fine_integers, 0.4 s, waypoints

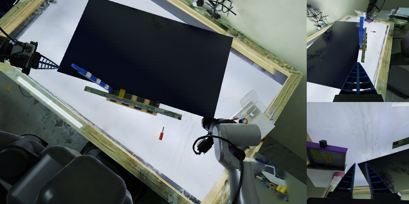R 477 -248 76, 18 5 -98, 0 100 5, 29. L 271 396 186, 41 -75 -53, -88 -48 1, 0. Camera 249 -66 927, 18 9 -98, 60 -80 4
47723,-24760,7559,108,29642,770,2933,27084,39625,18617,20511,-12095,11344,0

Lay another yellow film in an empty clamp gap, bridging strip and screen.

49917,-34492,6520,1459,29656,203,2886,27060,39615,18610,20506,-12104,11352,0
